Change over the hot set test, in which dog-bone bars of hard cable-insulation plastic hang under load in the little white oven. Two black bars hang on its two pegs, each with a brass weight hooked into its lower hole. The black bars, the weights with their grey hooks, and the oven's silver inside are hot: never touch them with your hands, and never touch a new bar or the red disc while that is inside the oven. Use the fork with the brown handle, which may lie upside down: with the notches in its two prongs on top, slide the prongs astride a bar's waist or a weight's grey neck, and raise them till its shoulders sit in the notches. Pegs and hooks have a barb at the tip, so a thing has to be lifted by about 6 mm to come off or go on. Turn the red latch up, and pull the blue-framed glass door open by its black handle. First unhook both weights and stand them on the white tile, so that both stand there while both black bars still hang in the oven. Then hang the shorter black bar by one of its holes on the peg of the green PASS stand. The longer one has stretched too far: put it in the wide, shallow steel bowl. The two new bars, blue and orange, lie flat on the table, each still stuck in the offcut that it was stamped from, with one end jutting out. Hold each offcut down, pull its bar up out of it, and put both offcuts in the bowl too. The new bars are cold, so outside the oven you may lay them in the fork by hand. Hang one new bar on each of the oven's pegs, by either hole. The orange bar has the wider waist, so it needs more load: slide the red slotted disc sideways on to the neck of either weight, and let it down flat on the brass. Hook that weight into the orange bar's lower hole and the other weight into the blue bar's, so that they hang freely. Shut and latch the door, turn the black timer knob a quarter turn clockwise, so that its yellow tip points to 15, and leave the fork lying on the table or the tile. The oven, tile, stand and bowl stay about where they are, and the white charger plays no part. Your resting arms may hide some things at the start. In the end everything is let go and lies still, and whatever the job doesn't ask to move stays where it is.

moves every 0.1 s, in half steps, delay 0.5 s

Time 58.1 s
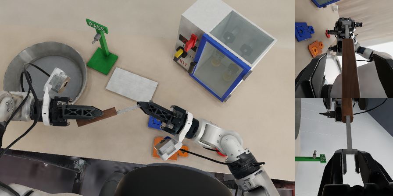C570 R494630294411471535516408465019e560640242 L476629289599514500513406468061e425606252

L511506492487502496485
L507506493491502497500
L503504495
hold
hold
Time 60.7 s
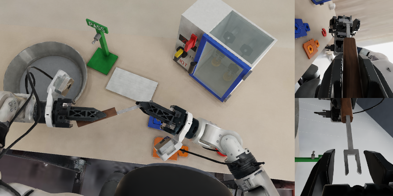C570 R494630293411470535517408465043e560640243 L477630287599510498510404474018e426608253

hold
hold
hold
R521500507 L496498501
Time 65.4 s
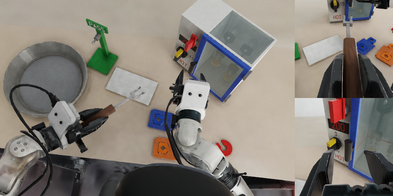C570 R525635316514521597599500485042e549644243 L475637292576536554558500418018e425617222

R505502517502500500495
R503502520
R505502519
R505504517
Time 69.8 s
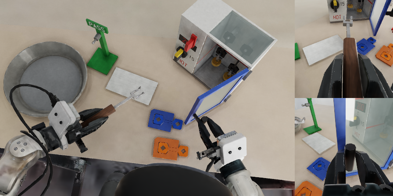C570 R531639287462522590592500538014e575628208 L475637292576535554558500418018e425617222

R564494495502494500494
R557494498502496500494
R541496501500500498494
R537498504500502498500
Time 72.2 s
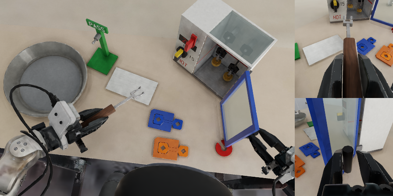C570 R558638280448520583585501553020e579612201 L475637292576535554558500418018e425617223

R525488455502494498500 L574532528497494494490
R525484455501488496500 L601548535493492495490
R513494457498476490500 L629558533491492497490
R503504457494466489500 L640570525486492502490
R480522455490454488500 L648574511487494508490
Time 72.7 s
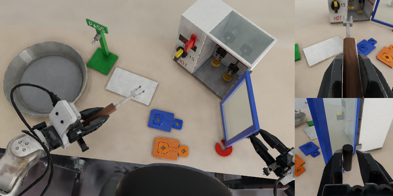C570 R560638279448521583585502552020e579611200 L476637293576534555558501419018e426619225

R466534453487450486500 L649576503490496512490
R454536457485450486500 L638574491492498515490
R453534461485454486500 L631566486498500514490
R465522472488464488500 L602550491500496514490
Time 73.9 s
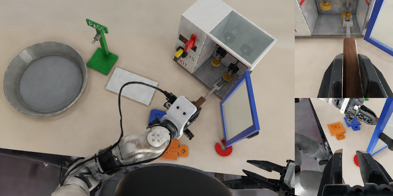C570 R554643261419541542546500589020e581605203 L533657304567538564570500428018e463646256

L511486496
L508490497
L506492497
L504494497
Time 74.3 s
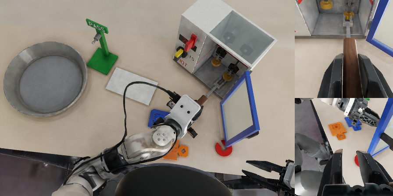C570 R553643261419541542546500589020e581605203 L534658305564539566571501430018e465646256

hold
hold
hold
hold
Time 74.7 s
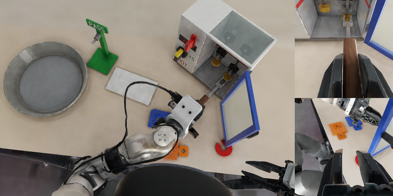C570 R553643261419541541546501589020e581605203 L535657305565537566571502429018e466646257

L505498507
L511496516500496500490
L507500515
L503504516
L503504516
L502502514
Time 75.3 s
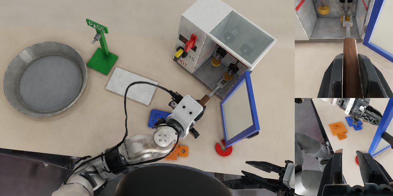C570 R553643261419541541546501589020e581605203 L536656305566536566570502429018e466646257

L504502511
L506502513
L506500511
L506500511498496500490
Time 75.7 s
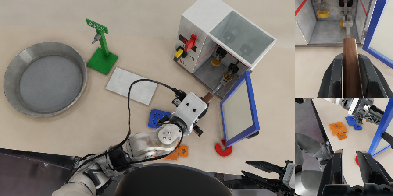C570 R553643261419541541546501589020e581605203 L538656306565536566571502429018e468645258

L506500513
L504502511
L499504508
L497502505
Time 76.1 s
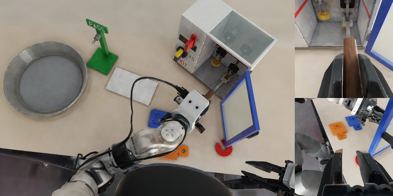C570 R553643261419541541546501589020e581605203 L539656308564537567572502430018e470645259

L499500504
L499500504
L497500505
hold
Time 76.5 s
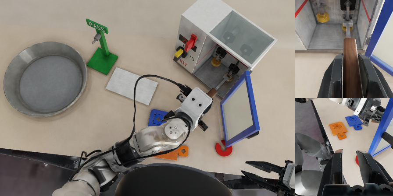C570 R553643261419541541546501589020e581605203 L540656309564537567572502431018e472644260

hold
L498494500
L500486500
L502480500
L502478498
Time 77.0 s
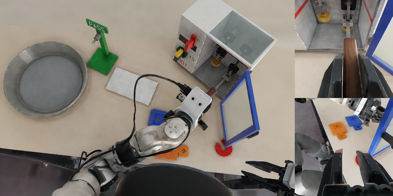C570 R553643261419541541546501589020e581605203 L540656310564537568572502431018e472644260

L501486496
L502490498
L504494497
L504496497
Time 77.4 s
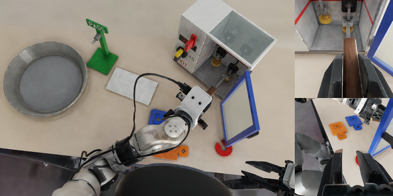C570 R553643261419541541546501589020e581605203 L540654310563537568573502431018e472644260

L502496498
L502496498
L502496498
hold
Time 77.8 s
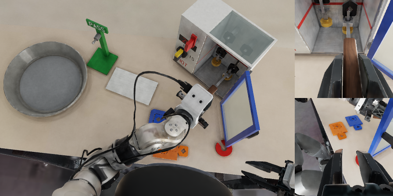C570 R553643261419541541546501589020e581605203 L540653310563537568573502431018e472644261

hold
hold
L497500496
L492500491
L490502490
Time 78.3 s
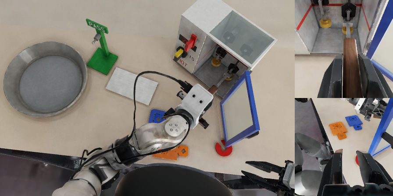C570 R553643261419541541546501589020e581605203 L540652310564537568572502431018e472644261

L486506488
L487504486
L487504486
L487504482
L484506480
L477506473
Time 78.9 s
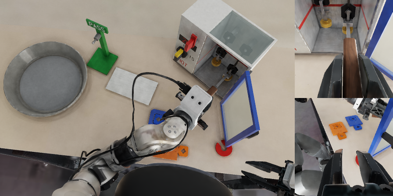C570 R553643261419541541546501589020e581605203 L539652309564537568572502431018e472644260

L472504468
L459496473
L448488478
L418498485500498500490
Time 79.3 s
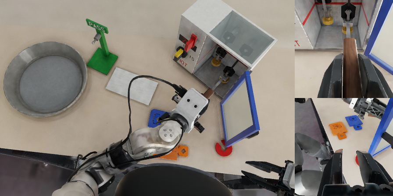C570 R553643261419541541546501589020e581605203 L537652307563536568573502431018e469645259

L396508487500494500490
L376514487500492498490
L370506490501488494490
L373496495503486493490
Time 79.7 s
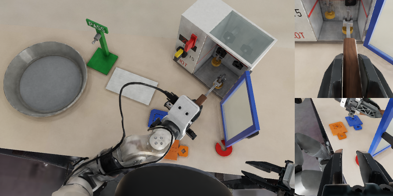C570 R553643261419541541546501589020e581605203 L531651303564537568572502431018e463646255

L381484502507484493490
L400474509510486496490
L415472510508488497490
L437472509506492497490
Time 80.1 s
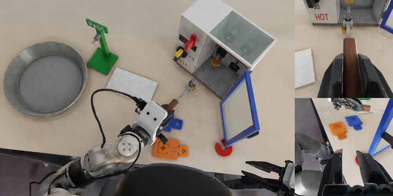C570 R553643260419541541546501589020e581605203 L511655300560540570575503434018e448643247

L446480507502492498490
L462494504502494500490
L472506503
L482522501
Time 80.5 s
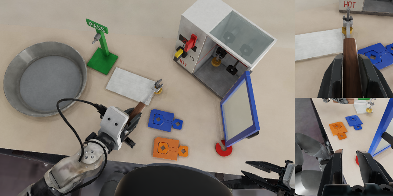C570 R553643260419541541546501589020e581605203 L491654299554538575581501441018e434635233

L486530502
L492526499
L493520495
L493510497
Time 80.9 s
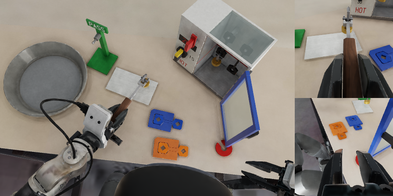C570 R553643260419541541546501589020e581605203 L483651300552536577583500444018e431630229

L493508497
L493510495
L493508495
L495508497
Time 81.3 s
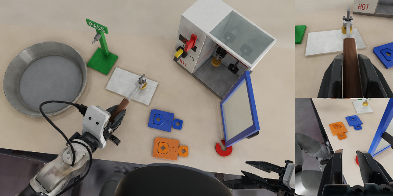C570 R553643260419541541546501589020e581605203 L482654301551535578583500445018e431631228

L496504499
L498504498
hold
hold
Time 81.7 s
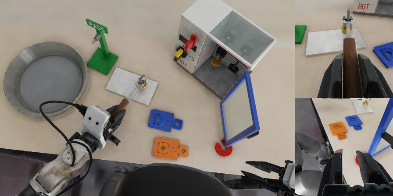C570 R553643260419541541546501589020e581605203 L482655300551535578583501445018e431631228

hold
hold
L502508498
L504516497500502500490
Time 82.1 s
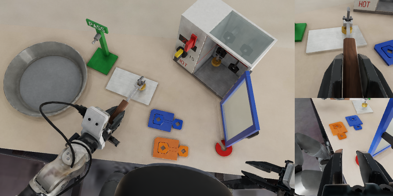C570 R553643260419541541546501589020e581605203 L481655300551536578583501445018e431630227

L505518495
L504514497500504500490
L504512497
L502514500
L500518500
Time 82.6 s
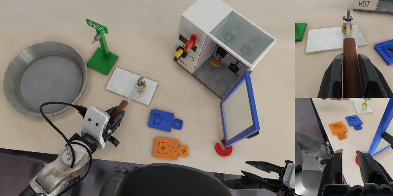C570 R553643260419541541546501589020e581605203 L481656300551536578583501445018e431631227

L500516500
L502508500
hold
hold
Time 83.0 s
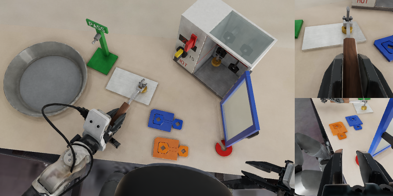C570 R553643260419541541546501589020e581605203 L482659299552536577582501443018e432631227

hold
L497500494500498500490
L492500487
L491498481500496500490
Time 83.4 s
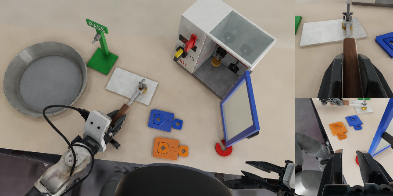C570 R553643260419541541546501589020e581605203 L482661299552537577582501443018e432632226

L489494484
L482494479
L475494474
L475492474502504500490
L480490475504506499490
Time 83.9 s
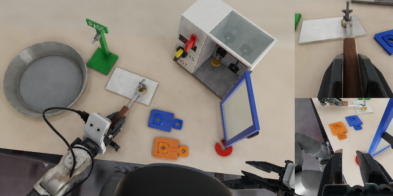C570 R553643260419541541546501589020e581605203 L481661298552537577583501444018e432632225

L510486474504512501490
L540482471506516501490
L576480479506518501490
L593490486504516501490
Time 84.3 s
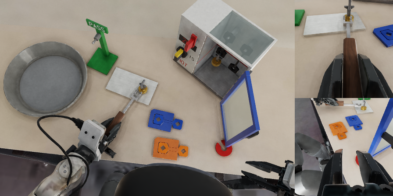C570 R553643260419541541546501589020e581605203 L478661294551537578584501445018e432629220

L609496508504512501490
L619504518500510502490
L624506538497510505490
L622510548493512507490
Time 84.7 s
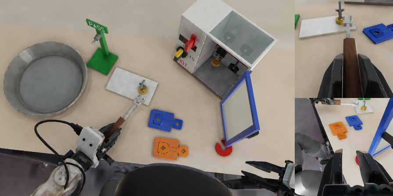C570 R553643260419541541546501589020e581605203 L481659289557535575579502439018e431627219

L603502568487516508490
L586498577479518508490
L560494569479512506490
L543494560480506503490
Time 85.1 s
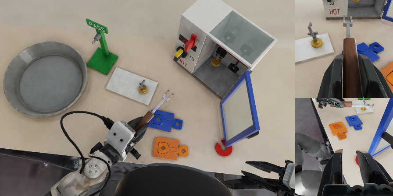C570 R553643260419541541546501589020e581605203 L501654294563528573575505434018e438638229

L533502537488498502490
L531502525494492501490
L520504511496494501490
L511500504
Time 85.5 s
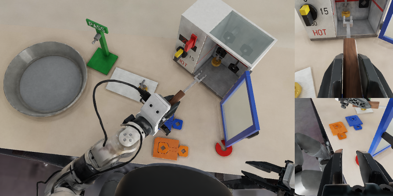C570 R553643260419541541546501589020e581605203 L518651306567530567569506428018e452646249

L504498501
L504494501
L506494501
L506494501
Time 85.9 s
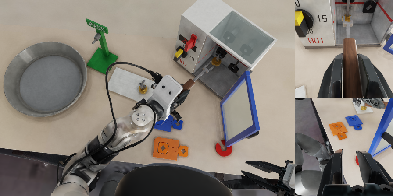C570 R553643260419541541546501589020e581605203 L525651314567536564569500428018e461644258

L504496499
hold
hold
hold
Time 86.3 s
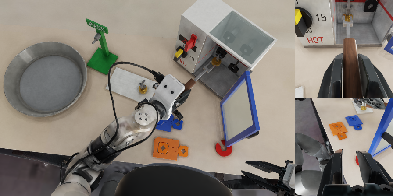C570 R553643260419541541546501589020e581605203 L525651314566537565570500428018e463644259

hold
L509496505
L518496509502498500490
L514500508
